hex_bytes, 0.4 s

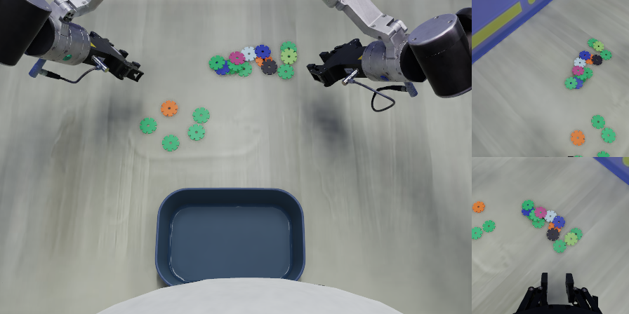R 143 712 388, -42 81 42, 71 0 70, 24. L -181 712 391, 32 90 31, 71 -1 -71, 24. Camera 860, 0 95 30, 100 0 0

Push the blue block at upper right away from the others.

8477B69147BC81783DFFF7F180580C80E816804FFF
